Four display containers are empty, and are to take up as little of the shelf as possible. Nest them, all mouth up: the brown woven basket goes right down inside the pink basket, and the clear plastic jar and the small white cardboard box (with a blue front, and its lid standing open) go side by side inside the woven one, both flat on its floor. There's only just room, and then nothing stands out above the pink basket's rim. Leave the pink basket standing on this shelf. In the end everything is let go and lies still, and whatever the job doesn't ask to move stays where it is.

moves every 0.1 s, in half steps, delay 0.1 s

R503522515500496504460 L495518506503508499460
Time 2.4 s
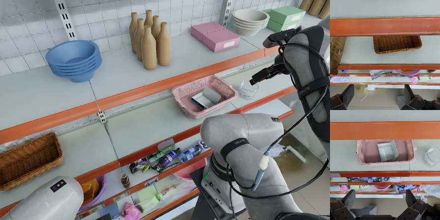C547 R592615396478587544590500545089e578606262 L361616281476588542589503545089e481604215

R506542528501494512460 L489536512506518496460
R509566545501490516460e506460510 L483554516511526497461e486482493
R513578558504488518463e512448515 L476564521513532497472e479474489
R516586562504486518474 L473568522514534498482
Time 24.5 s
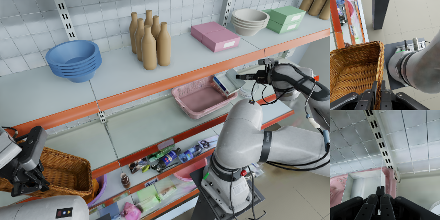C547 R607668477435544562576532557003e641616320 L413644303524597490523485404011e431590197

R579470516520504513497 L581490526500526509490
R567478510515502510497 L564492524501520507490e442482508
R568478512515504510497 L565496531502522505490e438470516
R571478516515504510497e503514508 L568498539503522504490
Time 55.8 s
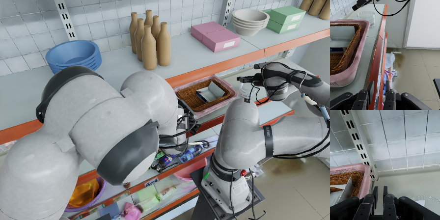C547 R616680487449549570585519549014e642606333 L543685398572557541549500413025e474562299

R577502517506494483500
R587508518504494479500
R572508517504494484500
R573514515500494482500
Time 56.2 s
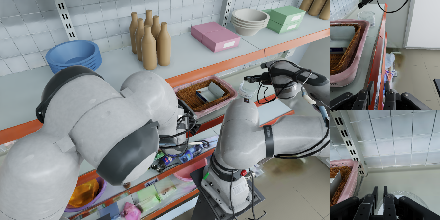C547 R628680488451552570586513550014e642606335 L543685398572557541549500413025e474562299

R572518512500494482500
R573520511499494479500e503510520
R568520508498496481500
R555518506499496484500
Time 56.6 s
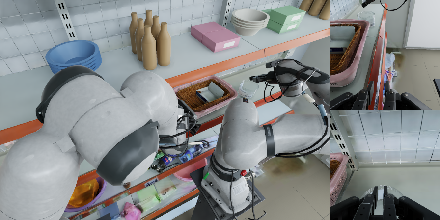C547 R638682490454556568585508551014e642606337 L543685398572557541549500413025e474562299

R546516503498496486500
R539514502500496487500
R535512502499496488500
R531512500499496488500
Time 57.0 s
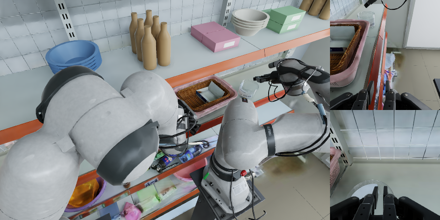C547 R643683491456559568585505552014e642606340 L543685398572557541549500413025e474562299

R530512499499496488500
R530512498499496488500
R529512497499496488500
R524510497498496490500
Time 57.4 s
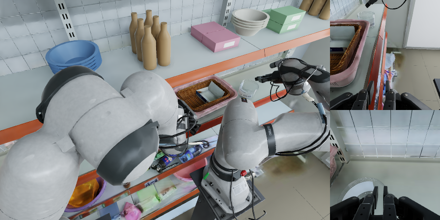C547 R646684492457560567585504552014e642606341 L543685398572557541549500413025e474562299

R520510497500496491500
R513508496500498491500
R512508495500498491500
R510508494499498493500
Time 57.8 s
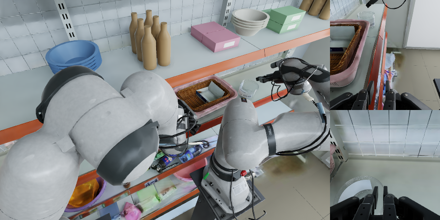C547 R647684492457561567585503552014e642606341 L543685398572557541549500413025e474562299

R510506494499498493500
R510506494499498493500
R510506494501498494500
R510506494501498494500
R510506494501498494500
R510506494501498494500
R510506494501498494500
R509506496501498494500
R506504496
R504502497
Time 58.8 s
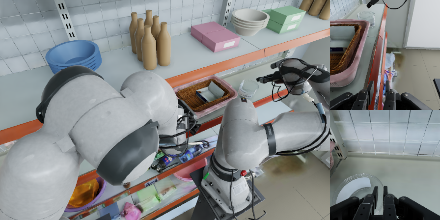C547 R648685491458562566585501553014e642606341 L543685398572557541549500413025e474562299

hold
hold
hold
R498514508500500500526
R494528515500500500526
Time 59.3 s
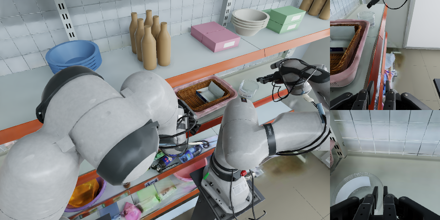C547 R648685491458562566584500553017e642606342 L543685398572557541549500413025e474562299

R493530519500502500522
R492532525502502501512
R493530528
R494528529
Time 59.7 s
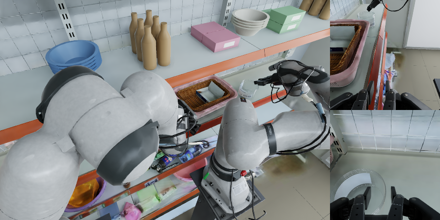C547 R647689491458564564584501554040e642607343 L543685398572557541549500413025e474562299

R496524529506504501500
R497520528506504501500
R497518528507504504500
R498518526507504504500
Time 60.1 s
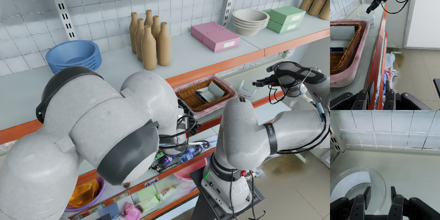C547 R646693493458564564584501554040e642608345 L543685398572557541549500413025e474562299

R498518526507504504500
R498518526506504501500
R499512524506504501500
R500506522506504501500
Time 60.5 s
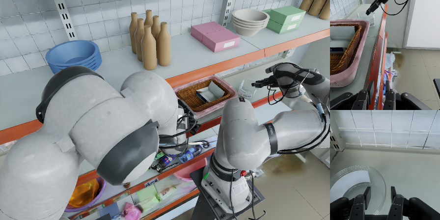C547 R646695493457564564584501555040e642610346 L543685398572557541549500413025e474562299

R501502521506504501500
R502502519506504501500
R502502519506504501500
R502502519505504503500
R502502519505504503500
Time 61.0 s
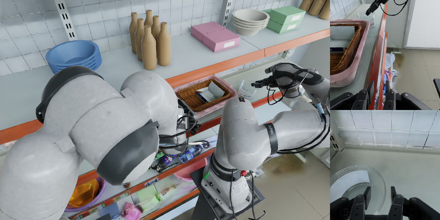C547 R646696494458564564584501554040e642610347 L543685398572557541549500413025e474562299

R500502518505504503500
R499502515505504503500
R500500513505502503500
R498500513
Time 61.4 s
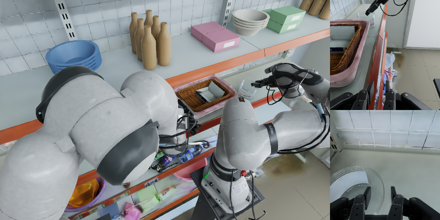C547 R646696495458564565584501554040e642611347 L543685398572557541549500413025e474562299

R499500511
R499500511
R499498511
R499498511
R499498511
R499498511
R499498511
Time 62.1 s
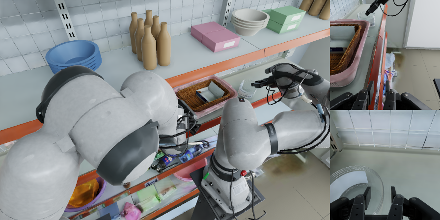C547 R646696495458563565584501554040e643612347 L543685398572557541549500413025e474562299

R497498510
R498496508
R498496504
R501496503
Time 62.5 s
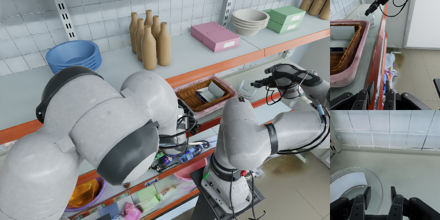C547 R646696496458562566584501554040e643613347 L543685398572557541549500413025e474562299

R502496501
R500496500
R500496500
R498496499
R500496500501500498460
R498496499501500498460
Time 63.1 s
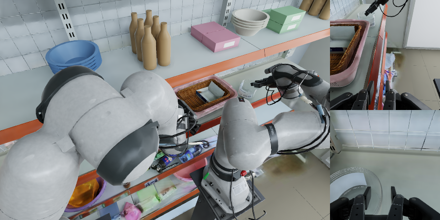C547 R646696496458562566585501553038e643613347 L543685398572557541549500413025e474562299

R498496499500500500464
R498496499500500500475
R498496499500500500485
R498496499500500500493
